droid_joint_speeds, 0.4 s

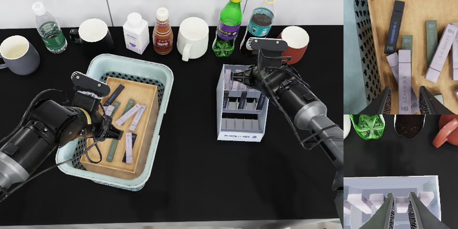R joints 15 92 -66 -24 37 38, 413 -241 136, 58 -7 -81, -11 -99 1, 13. L joints -35 79 -66 6 57 -11, 289 138 168, 37 -17 -91, -42 -91 -1, 28. Camera -5 4 856, 40 -3 -91, -6 -100 1

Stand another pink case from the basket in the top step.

[0.00, 0.00, 0.00, 0.00, 0.00, -0.01, 0.75, 0.00, 0.02, -0.03, 0.00, 0.04, 0.01, 0.93]
